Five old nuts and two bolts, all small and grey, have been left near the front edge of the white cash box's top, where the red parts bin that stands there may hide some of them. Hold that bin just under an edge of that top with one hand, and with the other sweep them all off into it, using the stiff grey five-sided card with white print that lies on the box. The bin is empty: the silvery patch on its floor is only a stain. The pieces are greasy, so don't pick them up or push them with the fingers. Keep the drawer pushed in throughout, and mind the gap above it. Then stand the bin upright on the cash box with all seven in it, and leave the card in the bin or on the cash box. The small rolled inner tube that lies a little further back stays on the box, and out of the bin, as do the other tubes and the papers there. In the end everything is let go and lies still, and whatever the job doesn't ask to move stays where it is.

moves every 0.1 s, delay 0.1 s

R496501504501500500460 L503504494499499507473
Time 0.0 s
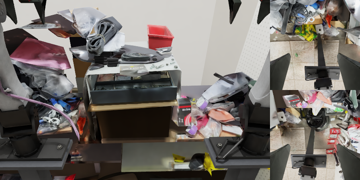C530 R589534416498589546600501501087 L413533416497587549600502502087

R493501508502500500460 L505507489497498513473
R486502515503500501473 L519509482500503521485
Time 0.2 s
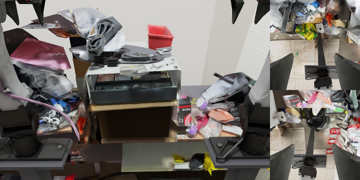C530 R589534416498588547600501501059 L414534415496588547600504501068

R480504520504500501495 L529506480505508526500
R474507527504501502500 L540507473512516530500
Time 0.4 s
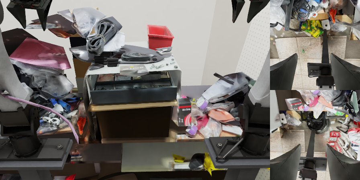C530 R586534419497587550600502503045 L419537412490589545599514494060

R470509532504502502500 L544507471519521533500
R467511536505503502500 L546510469527528532500
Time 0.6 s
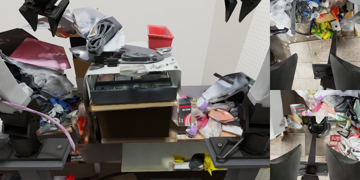C530 R581534424495585553600502506044 L430540407485584552594529480060

R465511537506504502500 L545510472534532530500
R465511537506504502500 L546513472538535523500
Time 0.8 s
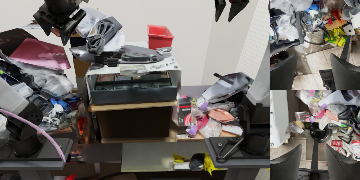C530 R575535431494582557600503507044 L441544401488574566581546463060

R466510537506504502500 L550515472540537518500
R466511538505504501500 L553521470536537515500
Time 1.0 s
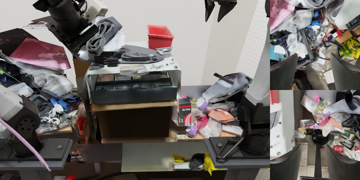C530 R568536438492579561600504508044 L452549395501560580565561454060

R466511538506504501500 L554526469533536515500
R465507540507504501500 L554534470527534517500
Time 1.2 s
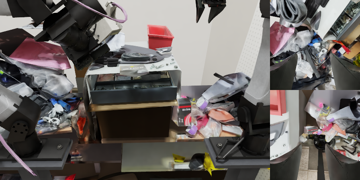C530 R562539444491578563600504509044 L464555388520546586550571450060

R465502541509504502500 L552541471523532521500
R466499542510504502500 L547540483521527525500
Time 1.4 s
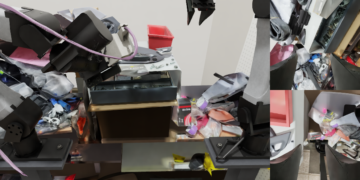C530 R555541450491576565599504509044 L476562382538536586539577451060

R467499542510504502500 L543540492521524527500
R471502540508504502500 L535534504522521528500
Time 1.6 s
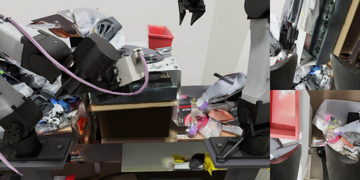C530 R549543457490573568599505509044 L485569379547530583528584453060

R474505539507504502500 L532528511522520527500
R480507535505504501500 L524518518522515524500
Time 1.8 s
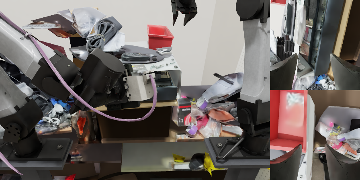C530 R544544463490570570599505509044 L492575379553526581518590459060

R484508532504503501500 L519511522522511520500
R487505527504503501500 L513501520520508514500
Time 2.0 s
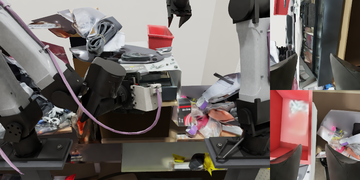C530 R541547469490570571599505509044 L497577383557521580511594468060

R489502524504503501500 L510497518518507511500
R491499519503502501500 L505494514514505507500
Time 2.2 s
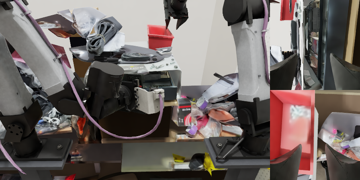C530 R539550472491570571600505508044 L499577386558514580508597477060

R492497515504502501500 L503494510511503505500
R495495510503502501500 L502497505507502504500
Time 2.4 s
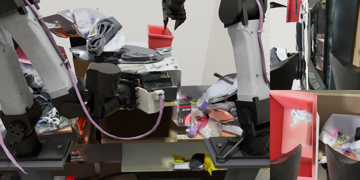C530 R538551475491569571600505508044 L499575389559509580507598483060

R496494507503502501500 L501500503504502504500
R497493506503502501500 L500501502502501503500
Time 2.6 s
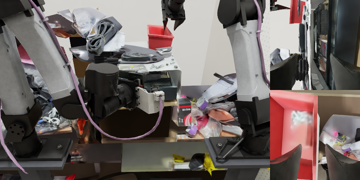C530 R538551476491569572600505508044 L500575389560508580505599486060

R497494505503502501500
R497494505503502501500
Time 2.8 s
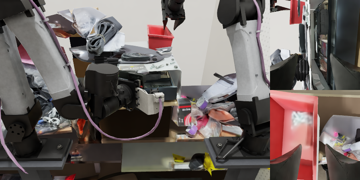C530 R537551476491569572600505508044 L500575389560508580504599487060

R497494505502502501500
R498495504
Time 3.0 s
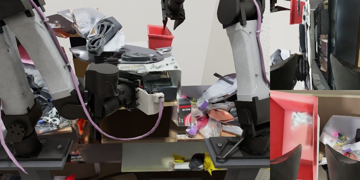C530 R537551476491568572600505508044 L500575390560508580504599487060

R499498502
hold
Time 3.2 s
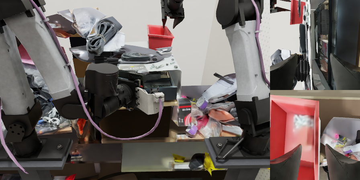C530 R537550477491567573600506507044 L500575390560508580503599488060

hold
hold
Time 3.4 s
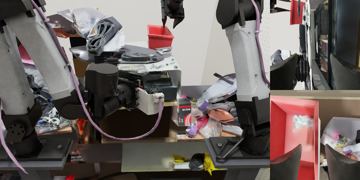C530 R537550477491567573600506506044 L500575390560508580503599488060

hold
R500509502500500500490 L502497507500500500492
R500517504500500500490 L504495515500501500492
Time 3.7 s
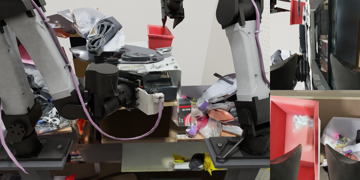C530 R537549477491567574600506506042 L500575390560508580503599488059

R500529505499500499494 L507491521500501499495
R502538502497501499500 L511488523
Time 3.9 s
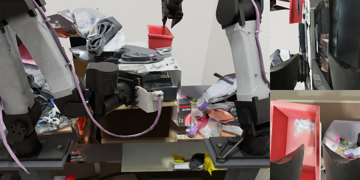C530 R536551479491565575600507506034 L499575393559509580502599488053

R503533501 L514485519500503497500
R503528499 L515483515501504497500
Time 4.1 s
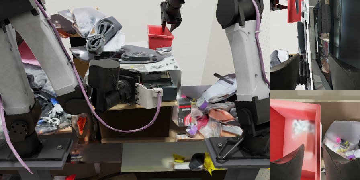C530 R536556480491565575600506506034 L499575398558509581502599487052

R504517498 L513486507501504497500
R504512497 L511487502501503497500
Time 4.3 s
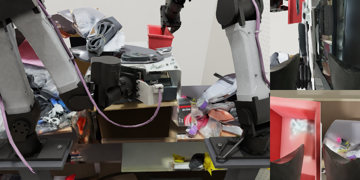C530 R535559481491566575600506506034 L500574400559509580502599487052

R504510497 L509489500501502497500
R504509497 L508489500501501497500
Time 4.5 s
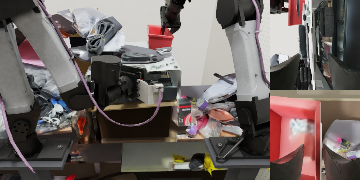C530 R535559481491566575600506506034 L501574400560509579501599487052

R504509496 L507489501500501497500
R504506497 L507489501500501497500
